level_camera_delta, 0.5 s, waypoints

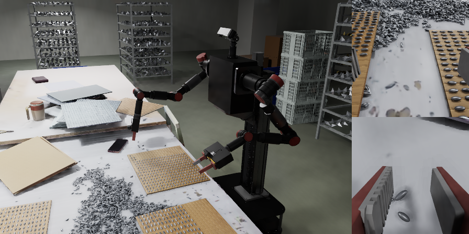R -277 829 1874, -18 98 -2, -5 1 100, 27. L 110 746 1333, -86 42 -30, -35 -3 94, 70. Camera 888, 0 34 94, 100 0 0

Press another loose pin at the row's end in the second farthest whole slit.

R509533552502508487501 L501502500
